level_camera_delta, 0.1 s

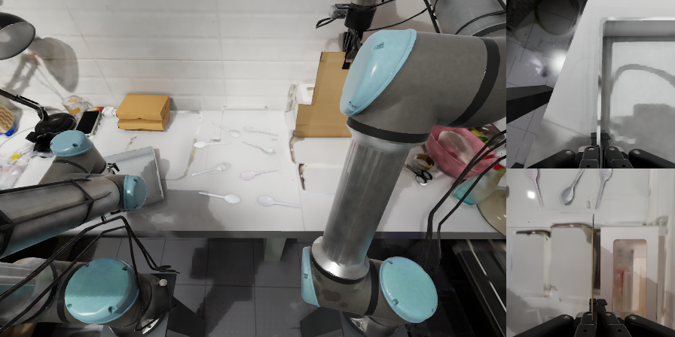R 309 438 765, 0 100 -9, -1 9 100, 3. L -418 728 390, 0 100 0, -36 0 93, 5. Camera 750, 1 80 61, 100 -1 0

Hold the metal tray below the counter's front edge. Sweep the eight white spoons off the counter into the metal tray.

R499488487502500500497 L509485498505502502495
